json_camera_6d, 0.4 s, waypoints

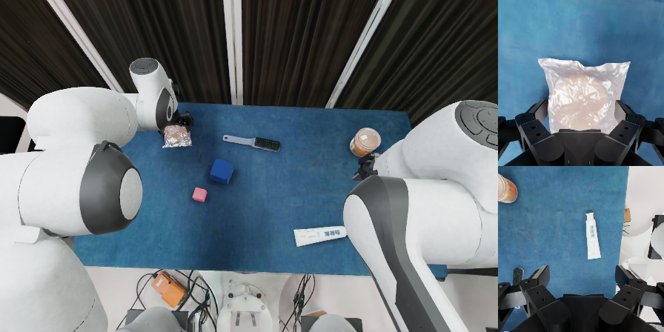R 243 71 579, -1 35 94, -1 94 -35, 85. L -268 -128 966, -2 37 93, 99 -12 7, 85. Camera 883, 2 -36 -93
{"right": {"position": [0.243, 0.071, 0.579], "rotation": [1.000, 0.015, 0.010, -0.011, 0.936, -0.352], "gripper": 0.085}, "left": {"position": [-0.268, -0.128, 0.966], "rotation": [-0.132, -0.920, 0.368, 0.991, -0.115, 0.067], "gripper": 0.085}}

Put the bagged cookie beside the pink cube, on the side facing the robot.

{"right": {"position": [0.243, 0.071, 0.579], "rotation": [1.000, 0.015, 0.010, -0.011, 0.936, -0.352], "gripper": 0.085}, "left": {"position": [-0.266, -0.126, 0.978], "rotation": [-0.134, -0.924, 0.358, 0.991, -0.119, 0.063], "gripper": 0.085}}
